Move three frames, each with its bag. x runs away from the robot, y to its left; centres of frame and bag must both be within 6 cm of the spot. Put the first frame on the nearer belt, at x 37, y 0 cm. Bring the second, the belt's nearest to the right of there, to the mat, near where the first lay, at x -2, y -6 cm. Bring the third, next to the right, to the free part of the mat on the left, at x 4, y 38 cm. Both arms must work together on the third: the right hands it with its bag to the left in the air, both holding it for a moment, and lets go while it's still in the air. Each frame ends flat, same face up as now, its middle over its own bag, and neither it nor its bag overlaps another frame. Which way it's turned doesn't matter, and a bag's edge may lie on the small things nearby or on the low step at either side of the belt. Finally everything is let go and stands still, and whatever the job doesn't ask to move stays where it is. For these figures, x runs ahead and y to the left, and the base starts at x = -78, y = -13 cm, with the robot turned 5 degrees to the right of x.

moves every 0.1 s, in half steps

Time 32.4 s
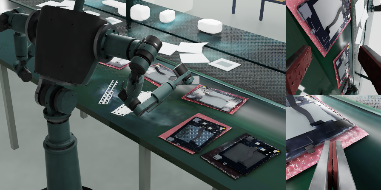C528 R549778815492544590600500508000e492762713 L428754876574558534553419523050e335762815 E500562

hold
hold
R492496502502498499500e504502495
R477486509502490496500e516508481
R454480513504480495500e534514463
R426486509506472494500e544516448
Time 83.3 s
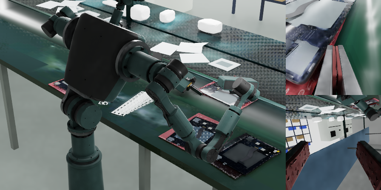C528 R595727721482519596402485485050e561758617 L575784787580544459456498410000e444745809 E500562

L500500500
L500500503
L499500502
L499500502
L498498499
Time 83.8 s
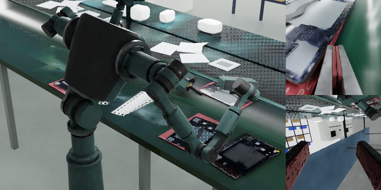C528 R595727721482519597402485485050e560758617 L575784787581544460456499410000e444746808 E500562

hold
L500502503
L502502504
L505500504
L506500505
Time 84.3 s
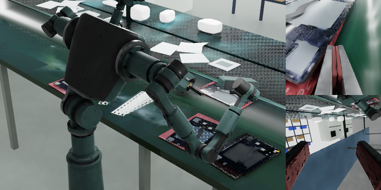C528 R595727721482519597402485485050e560758617 L575784787580544460456498410000e444746809 E500562

L505500507
L503500505
L503500505
L502500504
L502500504
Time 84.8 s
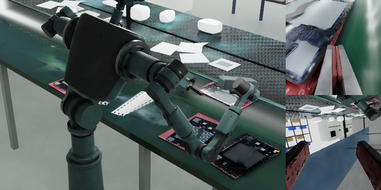C528 R595727721482519596402485485050e560758618 L575784787580544459456498410000e445745809 E500562

L502500507
L502500504
L502500504
L502500504
L502500504
L503500505
R503504503500500497500e500500503 L502500504
R508512512499502492500e496502507 L502500504
R516522524500504484500e490506515 L503500505
R523532535501506477500e485510524 L502500504
R526542543500508469500e478512529 L502500504
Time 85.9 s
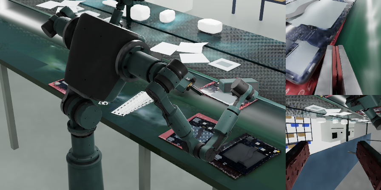C528 R599733727489522597401501488050e558759622 L575784787580544459456498410000e445745809 E500562

R525552550500506463500e474512533 L502500504
R524558555497506458500e473512538 L502500504
R520562559493506452500e469510542 L502500507
R516562561493504447500e468510544 L502500504
R511560562490500444500e467508545 L502500504
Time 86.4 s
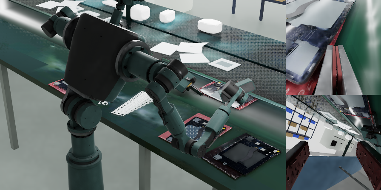C528 R605749743505528596412546491050e550762632 L575784787580544459456498410000e444745809 E500562

R502558562488498443500e465506547 L502500504
R498550561488496443500e462504544 L502500504
R491544560487494444500e464502543 L503500505
R486534554489494446500e465502535 L502500504
R483526548489494448500e466500531 L502500504
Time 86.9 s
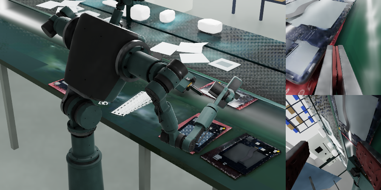C528 R603761758517533593449584480050e541763643 L575784787580544459456498410000e444745809 E500562

R482520543489494457500e471498528 L502500504
R483514535493494465500e478498523 L502500504
R486508525494494474500e483498517 L502500504
R491504513496496486500e491498511 L502500504
R498500506e497500503 L502500504
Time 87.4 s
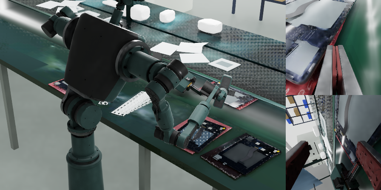C528 R599764765521533592472592473050e536763648 L575784787580544459456498410000e444745809 E500562

L502500504
L502500504
L502500504
L503500505
L502500504
L502500504
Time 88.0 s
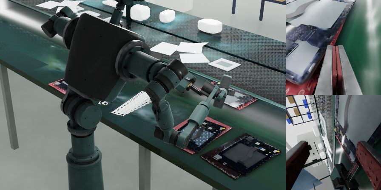C528 R599764766521533592472592473050e536763648 L575784787580544459456498410000e444745809 E500562

L502500504
L502500504
L505492507
L508484509503502497500
L506476508510506488500
L505466507515508479500
L504462508510506479500
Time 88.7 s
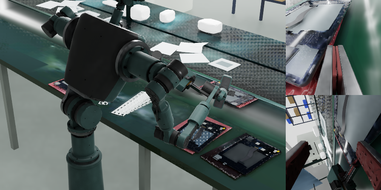C528 R599764765521533592472592473050e536763648 L575780787581540457451508413000e444745810 E500562

L504458511504504480500
L505456512498500480500
L507456514493498484500
L510456516493498484500
L511458518493498484500
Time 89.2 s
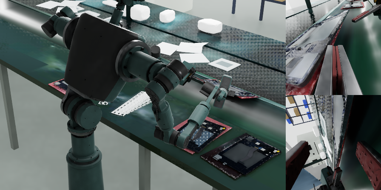C528 R599764765521533592472592473050e536763648 L577767789586523455451513414000e443746809 E500562

L508478512496498492500
L503496505
L502500507e502504491
L502500507e502504491
L502500504
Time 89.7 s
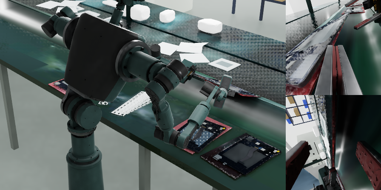C528 R599764765521533592472592473050e536762648 L578765790587521455452513413000e443747807 E500562

L503500505
L502500507
L500500506
R504506514e502496510 L503500505
R510516547e511488533 L503502505
R513526568e518480547 L500502506
R509522555e513484537 L500500506
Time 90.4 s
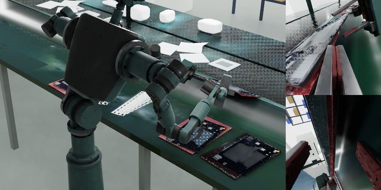C528 R601769775521534592472592472050e538760654 L578765790587521455452513413000e443747807 E500562

R503506524e505492515 L503500505
R499502504 L502500507
L500500506
L502502504
L503502505
L502500507
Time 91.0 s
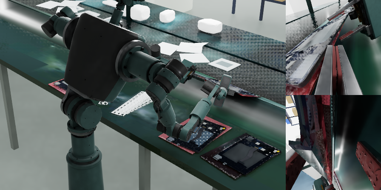C528 R601770777521534592472592472050e539759656 L578765790587521455452513413000e443747807 E500562

L500500506
L502500504
L502500507
L502500507
R500500500500502500460 L503500505
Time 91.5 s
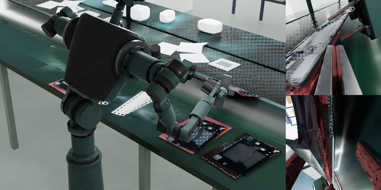C528 R601770777521534592472592472043e539759656 L578765790587521455452513413000e443747807 E500562

R500500500500502500460 L500502506
R500500500500500500465 L500500506
R500500500500500500483 L502500507
R500500500500500500492 L502500507
R500502500500500500492 L503500505
R500500500500500500492 L503500505
R495478493503500497492 L474480491486498504500
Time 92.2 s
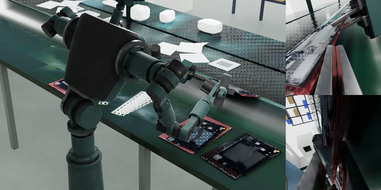C528 R601768777521533592472592473009e538759656 L577764790587520455453511413000e442747808 E500562

R488456487505500494492 L446460477471496512500
R486460486506500492492 L448472487469496515500
R488470487505500494492 L459480502470498514500
R488478487505500494492 L467480508467498514500
R488478487507500495492 L469482508466496513500
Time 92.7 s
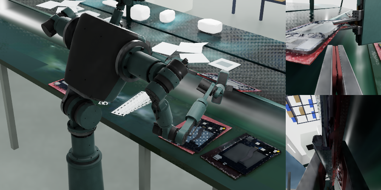C528 R598761773523528593477595477009e535761653 L567756790586519453456481412000e433751811 E500562

R488480487507500495492 L472484508467496514500
R488480487506500492492 L474486509466498516500
R489484488505500494492 L481486510467498514500
R491486489507500495492 L482488511467496514500
R489488491508500494492 L485488511467496514500
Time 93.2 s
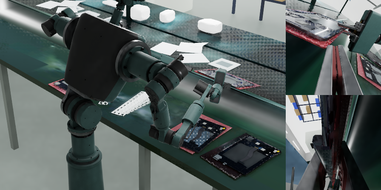C528 R595755770525520595483597483009e531763649 L560752793586514450465445424000e428753813 E500562

R488490490505500494492 L488490511467498514500
R491490489505500494492 L494492510466498513514
R492490491506500492492 L495490512466496513507
R492490491505500494492 L498490514467496514506
R492490491507500495492 L502490513467498514506
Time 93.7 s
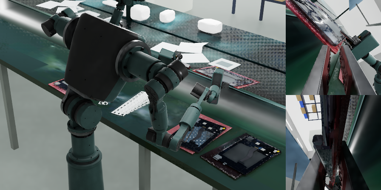C528 R593752767526514596489599489009e528764645 L559750796585510449477419446011e427753813 E500562

R492488494507500495492 L507492514467498514512
R494486492505500494492 L510488516467498514509
R495484493506500492492 L513484516467498514512
R494484495508500494492 L516482516466496513510
R495482496507500495492 L520480517466496513512
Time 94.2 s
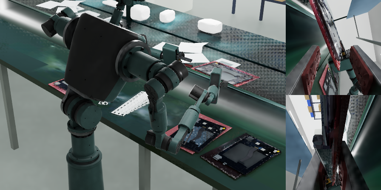C528 R591748766526507596495600495009e527765642 L562746800586505449490404474034e431750814 E500562

R497480495505500494492 L523480519467498514509
R497476497505500494492 L529476519467498514512
R497474497505500494492 L531474519467496514510
R498484499 L517484511482498506500
R500496500 L503494503
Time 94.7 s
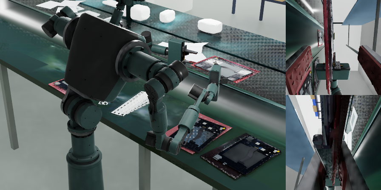C528 R590743765527502596499600498009e528765641 L568741804587501450501400499049e437746815 E500562

hold
hold
hold
L511502499e510496498
L534504494e532484490
L554506486e554474483
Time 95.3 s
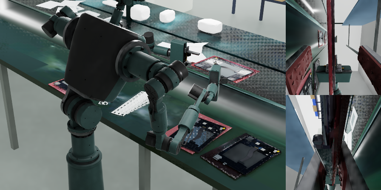C528 R590743765526502596499600498009e528765641 L572743804587502450501400499049e440744814 E500562

L562502474498502499500e563466478
L555502466e558464478
L536496473498502499500e539474485
L513496488e516488493
L503498497
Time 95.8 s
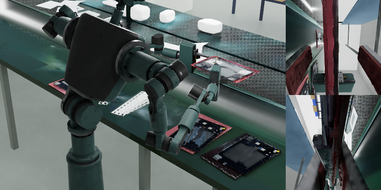C528 R590743765527502596499600498009e528765641 L582743798586500449500400500049e451738810 E500562

hold
hold
hold
L500500500500500500460
L500500500500500500460
L500500500500500500465
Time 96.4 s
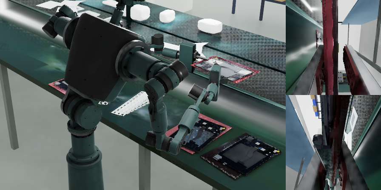C528 R590743765527502596499600499009e528765641 L582743798586500449500400500013e451738810 E500562

L500500500500500500483
L500500500500500500491
L500500500500500500491
L500502500500500500491
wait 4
R500500500500500500522
R500500500500500500522
R501500498502500501513
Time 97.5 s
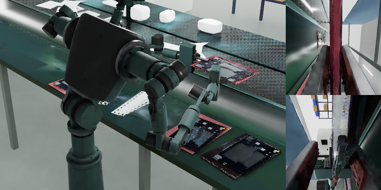C528 R590743765527501596500600499030e528765640 L582744798586501449500400499009e451738810 E500562

hold
hold
hold
R496498489500500500518
R494494479500500500518
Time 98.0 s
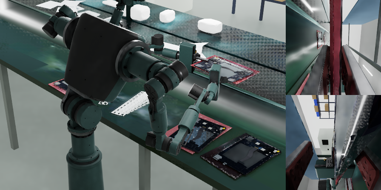C528 R590741764527500596500600500045e528765640 L582744798586501449500400499009e451738810 E500562

R494492479500500500505
R495494478500500500517
R494492476500500500517
R495494478500500500506
R486472451500500500511
